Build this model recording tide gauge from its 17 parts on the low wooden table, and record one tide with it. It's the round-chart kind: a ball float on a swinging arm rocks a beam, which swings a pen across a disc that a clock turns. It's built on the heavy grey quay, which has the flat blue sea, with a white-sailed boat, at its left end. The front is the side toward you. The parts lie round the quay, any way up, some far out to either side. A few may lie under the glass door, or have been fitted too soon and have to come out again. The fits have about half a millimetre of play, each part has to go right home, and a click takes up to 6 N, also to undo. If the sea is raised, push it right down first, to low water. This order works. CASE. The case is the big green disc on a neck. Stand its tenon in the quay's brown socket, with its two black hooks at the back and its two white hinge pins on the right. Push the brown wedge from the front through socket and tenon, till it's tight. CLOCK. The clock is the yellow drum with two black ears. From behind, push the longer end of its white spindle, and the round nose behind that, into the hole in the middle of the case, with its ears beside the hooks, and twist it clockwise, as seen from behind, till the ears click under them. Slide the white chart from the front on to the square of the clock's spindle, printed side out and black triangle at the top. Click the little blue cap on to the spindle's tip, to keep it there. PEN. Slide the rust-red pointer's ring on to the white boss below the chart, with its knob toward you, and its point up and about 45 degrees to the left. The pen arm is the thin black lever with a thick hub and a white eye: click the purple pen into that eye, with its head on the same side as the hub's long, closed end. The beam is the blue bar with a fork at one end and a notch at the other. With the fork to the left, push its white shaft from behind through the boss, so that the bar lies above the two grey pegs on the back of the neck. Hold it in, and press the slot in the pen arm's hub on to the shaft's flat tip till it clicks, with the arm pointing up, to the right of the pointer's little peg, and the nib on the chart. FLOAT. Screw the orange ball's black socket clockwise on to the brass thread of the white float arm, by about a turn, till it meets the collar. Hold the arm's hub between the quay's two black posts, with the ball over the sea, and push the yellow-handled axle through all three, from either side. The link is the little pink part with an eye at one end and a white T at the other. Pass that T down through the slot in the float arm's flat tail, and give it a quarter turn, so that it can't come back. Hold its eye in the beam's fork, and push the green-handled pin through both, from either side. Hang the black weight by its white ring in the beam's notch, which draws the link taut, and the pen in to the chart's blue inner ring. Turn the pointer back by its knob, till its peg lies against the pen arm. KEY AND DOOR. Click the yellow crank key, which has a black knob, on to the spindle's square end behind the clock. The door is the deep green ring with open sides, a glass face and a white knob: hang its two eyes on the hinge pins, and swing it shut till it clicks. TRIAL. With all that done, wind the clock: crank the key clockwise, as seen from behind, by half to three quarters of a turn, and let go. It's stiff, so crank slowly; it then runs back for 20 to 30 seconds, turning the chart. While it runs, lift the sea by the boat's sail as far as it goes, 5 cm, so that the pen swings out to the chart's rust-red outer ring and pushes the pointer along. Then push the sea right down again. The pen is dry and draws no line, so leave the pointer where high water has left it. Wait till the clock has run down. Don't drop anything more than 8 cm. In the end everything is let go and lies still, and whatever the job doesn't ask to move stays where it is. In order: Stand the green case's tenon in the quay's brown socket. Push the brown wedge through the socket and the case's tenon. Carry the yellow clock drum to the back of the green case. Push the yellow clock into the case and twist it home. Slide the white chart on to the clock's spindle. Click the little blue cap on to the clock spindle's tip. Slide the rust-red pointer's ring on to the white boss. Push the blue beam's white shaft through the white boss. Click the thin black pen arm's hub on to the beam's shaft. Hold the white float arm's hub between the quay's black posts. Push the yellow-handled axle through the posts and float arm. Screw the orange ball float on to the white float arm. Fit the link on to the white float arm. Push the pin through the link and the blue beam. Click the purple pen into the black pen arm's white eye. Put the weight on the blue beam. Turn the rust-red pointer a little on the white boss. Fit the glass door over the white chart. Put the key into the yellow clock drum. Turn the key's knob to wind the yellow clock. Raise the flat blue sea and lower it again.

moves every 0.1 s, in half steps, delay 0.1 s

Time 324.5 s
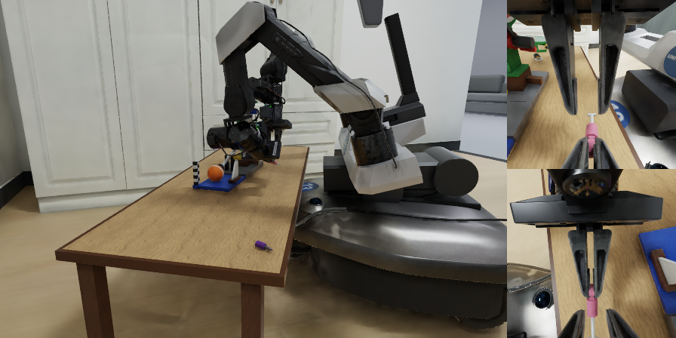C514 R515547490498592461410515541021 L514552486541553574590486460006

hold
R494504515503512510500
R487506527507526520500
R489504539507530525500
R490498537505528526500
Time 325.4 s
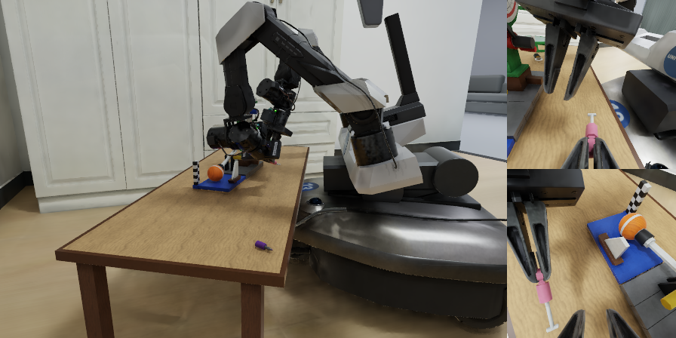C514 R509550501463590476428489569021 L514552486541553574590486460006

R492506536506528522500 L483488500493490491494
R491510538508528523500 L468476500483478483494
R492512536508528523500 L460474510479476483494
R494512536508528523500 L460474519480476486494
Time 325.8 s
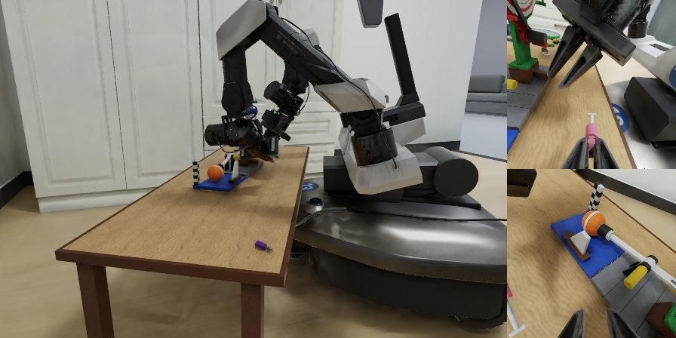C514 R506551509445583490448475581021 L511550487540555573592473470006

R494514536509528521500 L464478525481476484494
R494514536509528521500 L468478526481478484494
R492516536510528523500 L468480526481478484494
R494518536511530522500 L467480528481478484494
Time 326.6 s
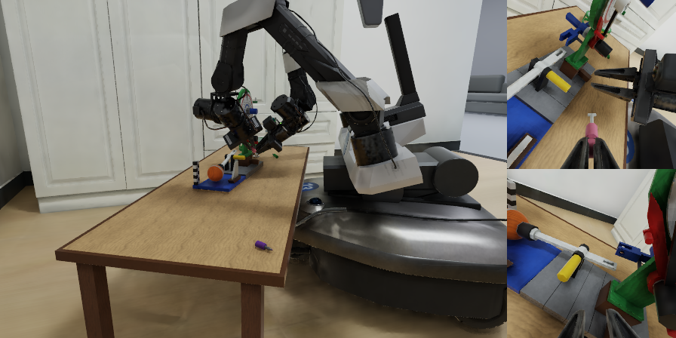C514 R501552524425560527497456590021 L499543496532567567582445515006

R495516524506518511500 L471488534480478481494
R499516508503506503500 L473490535480478481494
R499508502 L473494535480478481494
L475494535478478480494
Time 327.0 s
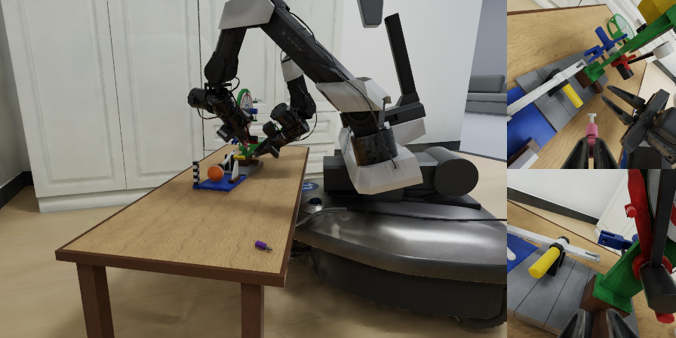C514 R501555528424553537510452587021 L493540502530572562569439537006

L474494537478476480494
L474494539480478481494
L476496540480478481494
L475500542478478478494
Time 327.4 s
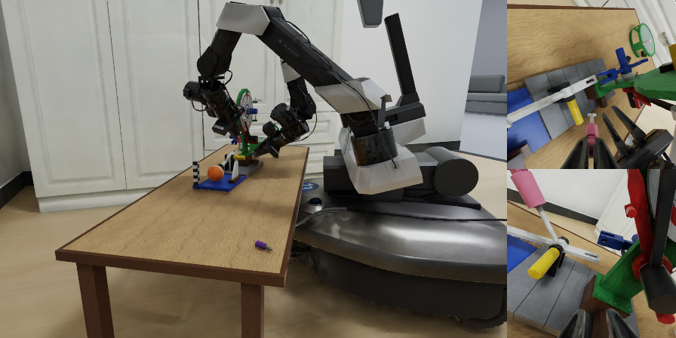C514 R501555529424553538510452587021 L487538509530577557552437558006

L480502539480480481494
L481508536483484484494
L491510522489492489494
L494514519492494493494
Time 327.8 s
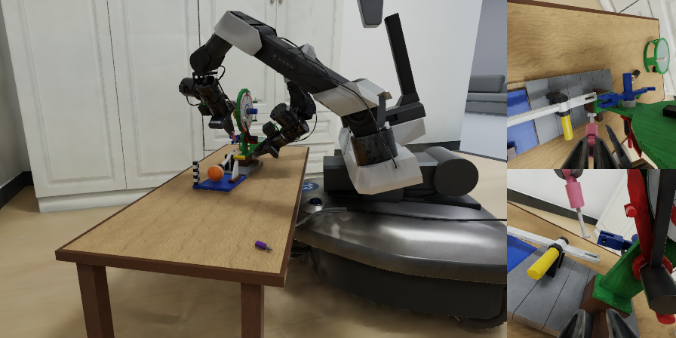C514 R501555529424553538510452587021 L483536517532579552535439571006

L496512516490492492494
L494510519491494494494
L497510514493496495494
L501516509
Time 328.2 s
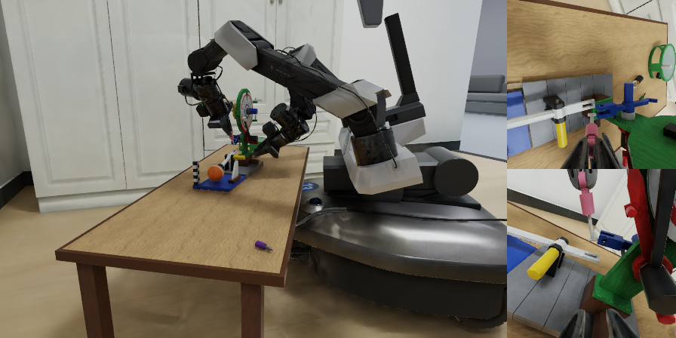C514 R501555529424553538510452587021 L481537520533580550529441576006

L501518507
L501516507497498497494
L501516509
L502512505
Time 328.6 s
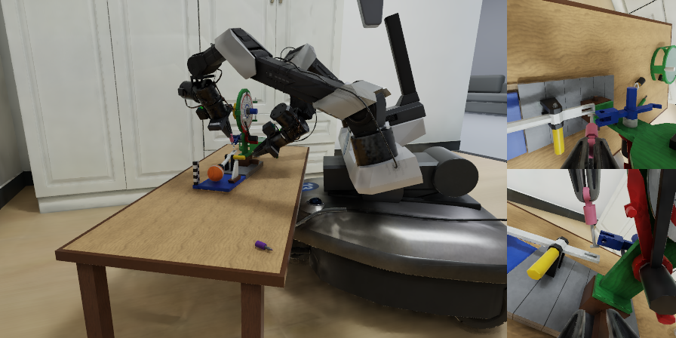C514 R501555529424553538510452587021 L481539522533580549527442577006

L502508501
hold
hold
hold
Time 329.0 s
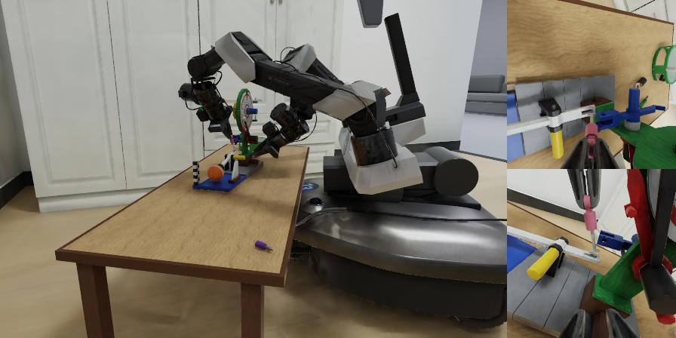C514 R501555529424553538510452587021 L481540522534580549526442577006

L497502497497496501494
L493502495497494501494
L493500495
L492494499
L496498499
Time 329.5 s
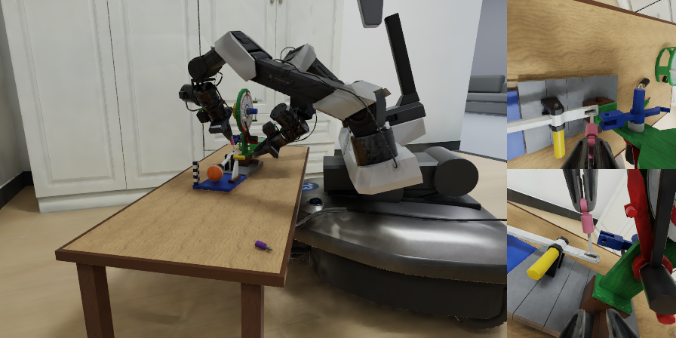C514 R501555529424553538510452587021 L481541522533581549524443578006

hold
L496500499
L494496500
hold
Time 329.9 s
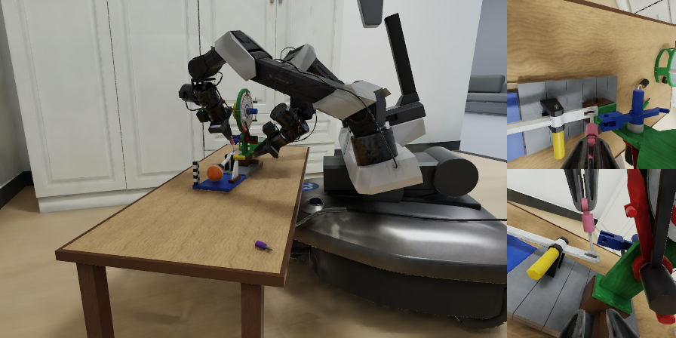C514 R501555529424553538510452587021 L481540522533581549525443578006

L500502496
hold
hold
hold
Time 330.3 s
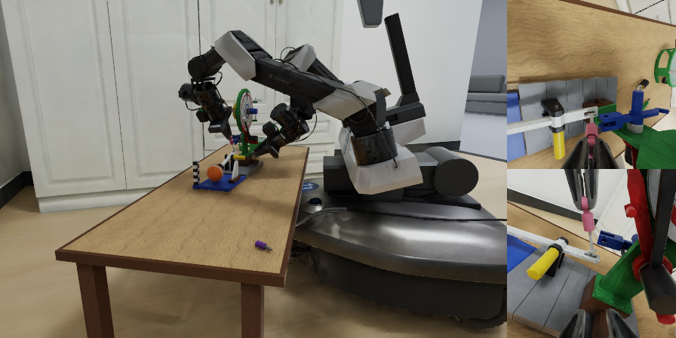C514 R501555529424553538510452587021 L481541522533581549525443578006

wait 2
L504500501500502500494
L506500500501504498494
L506500500
L504502501
L506504502
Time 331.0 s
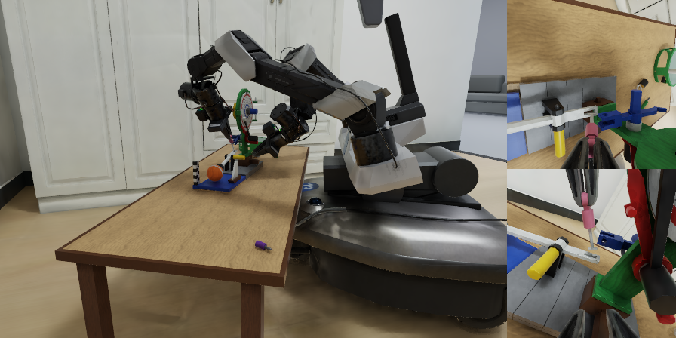C514 R501555529424553538510452587021 L481540522533581548525443578006

L504502501
hold
hold
hold
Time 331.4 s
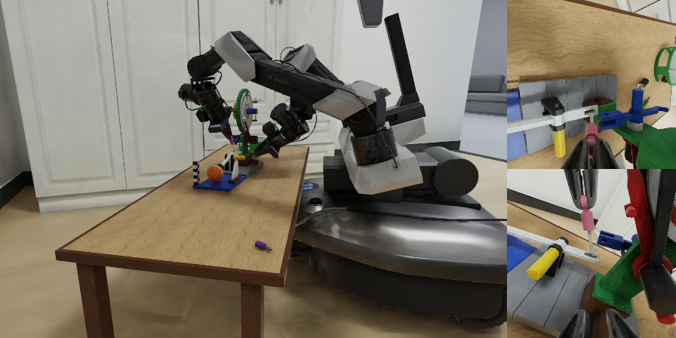C514 R501555529424553538510452587021 L481540522534581548525443578006

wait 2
L499504502501500503494
L499508504
L501506503
L501504503499502502494
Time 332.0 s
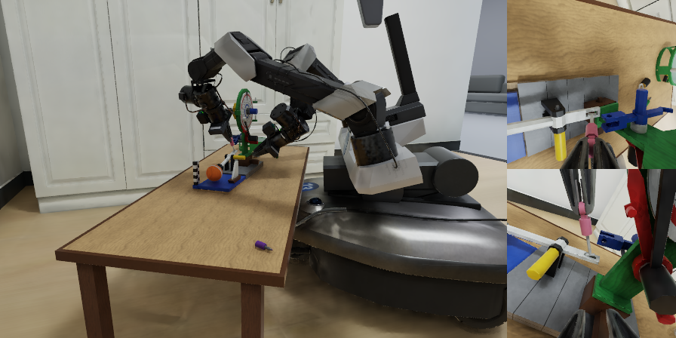C514 R501555529424553538510452587021 L481542522534581549525443578006

L500504500499504502494
hold
L500506500
L497506501500498500494
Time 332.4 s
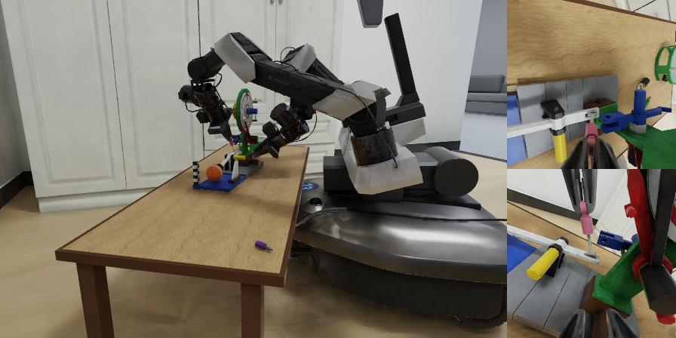C514 R501555529424553538510452587021 L481542522534581548527443577006

L497504503500496500494
L499500504500494500494
L501500503500494500494
L501496503
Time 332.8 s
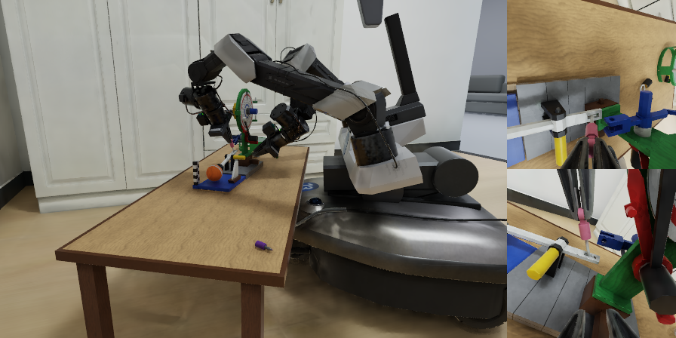C514 R501555529424553538510452587021 L481544522533581549525443578006

L501494503
L499496502
L500500500
L498504499499502502494
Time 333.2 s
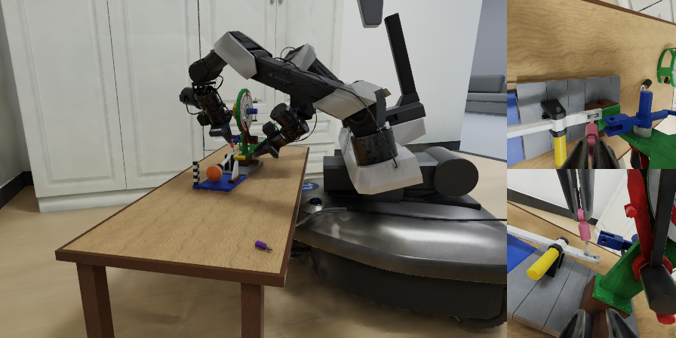C514 R501555529424553538510452587021 L482544522533581549524443578006

hold
L499502502
hold
hold
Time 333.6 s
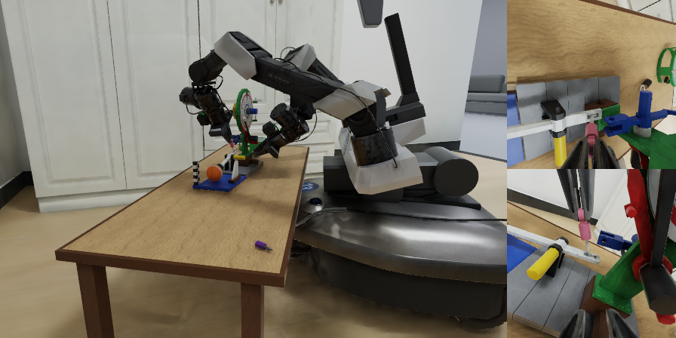C514 R501555529424553538510452587021 L481543522533581549525443578006

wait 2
L499506502
L500512504
L500514504
L499508502
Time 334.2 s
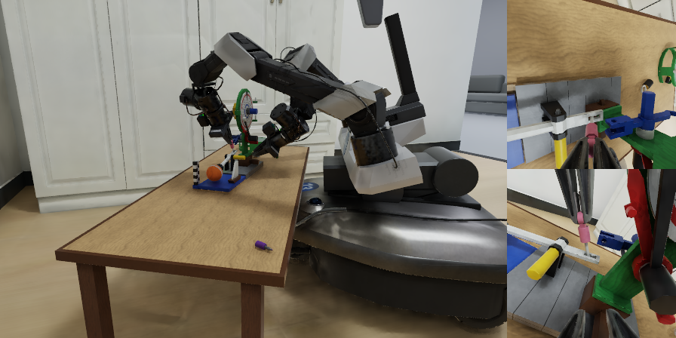C514 R501555529424553538510452587021 L481545522533581549525443578006

hold
hold
hold
L498498499499490493494
L496498499496478483494
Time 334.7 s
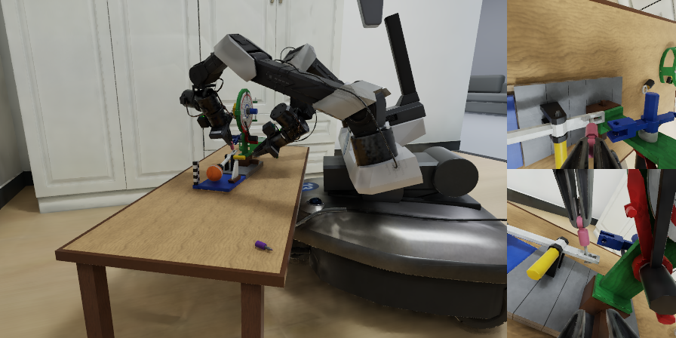C514 R501555529424553538510452587021 L481545523533581549524443579006

L497498501495472481494
L496500499495472481494
L497500497497474481494
L497498497496474483494
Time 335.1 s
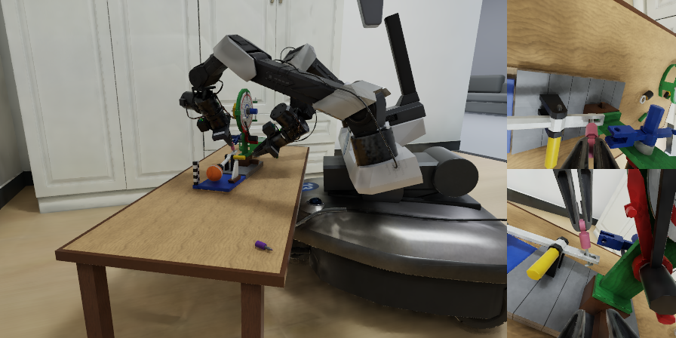C514 R501555529424553538510452587021 L482546523534578552502444583006

L497496497494472483494
L496494499495472481494
L496494499497474481494
L497498497496474483494
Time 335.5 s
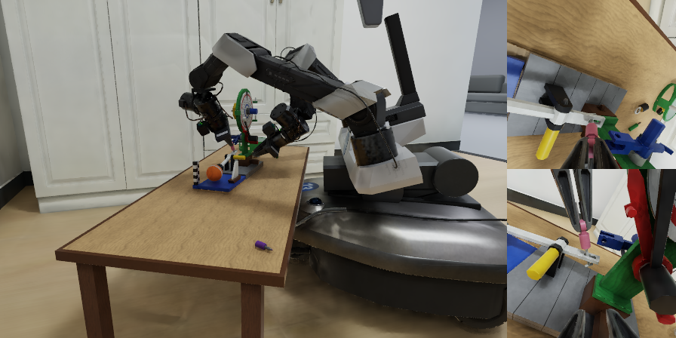C514 R501555529424553538510452587021 L482546523534576555479449584006

L499498497496472483494
L496494499496472483494
L498492499496474483494
L498494499497474481494
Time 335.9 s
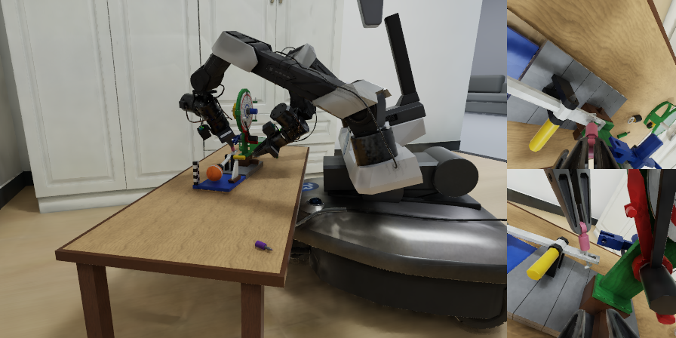C514 R501555529424553538510452587021 L482547524533574558457457579006

L497496497495474481494
L497496497494472483494
L497496497496472483494
L498494499496474483494
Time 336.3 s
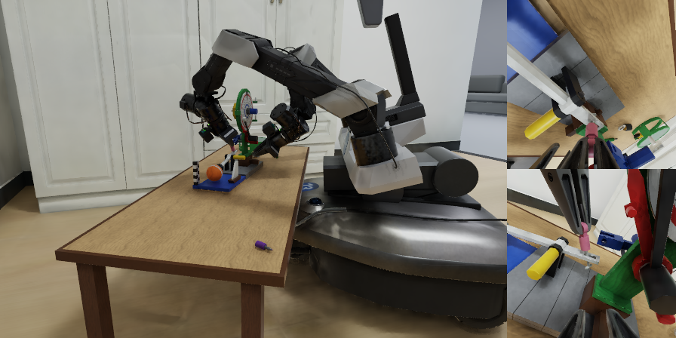C514 R501555529424553538510452587021 L482547524531573561437467570006

L498494499496474483494
L498496499496474483494
L498496499496474483494
L498494499496474483494
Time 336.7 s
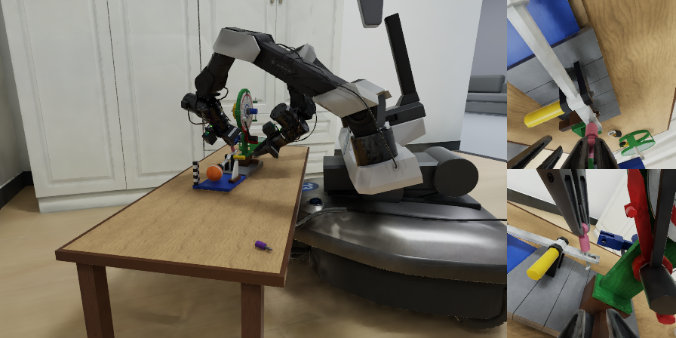C514 R501555529424553538510452587021 L482547524528572564421479558006

L500494500496474483494
L500496500496474483494
L501496503493474484494
L501496503493476486494
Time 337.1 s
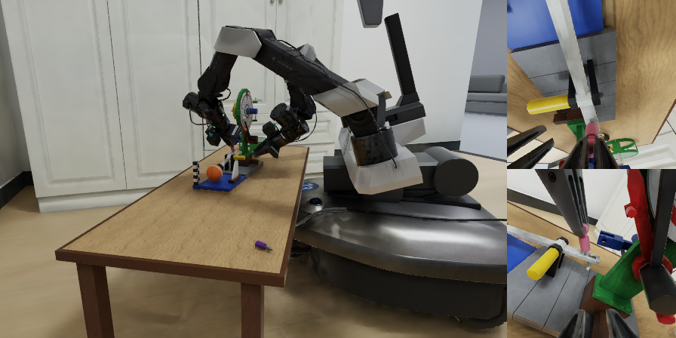C514 R501555529424553538510452587021 L482547524525571566410492542006

L502496505490484494494
L502496505486490499494
L505500509480496503494
L505502509476500506494
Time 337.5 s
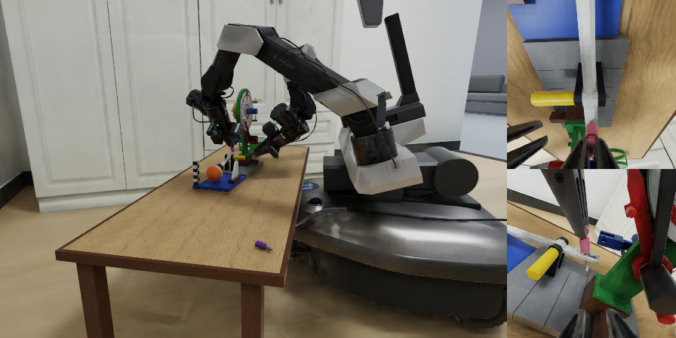C514 R501555529424553538510452587021 L482547524520576562405499532006

L506504511478500506494
L506506513478500506494
L505504509486500503494
L504502506
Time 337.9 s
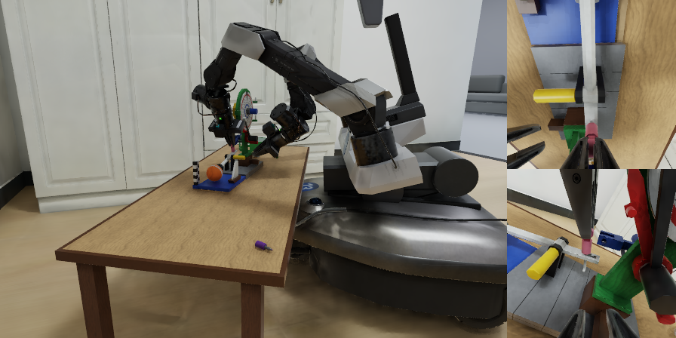C514 R501555529424553538510452587021 L482547526516585550405499532006

hold
hold
hold
R512496513493514501500 L498500499
R524490527487526506500 L497502501
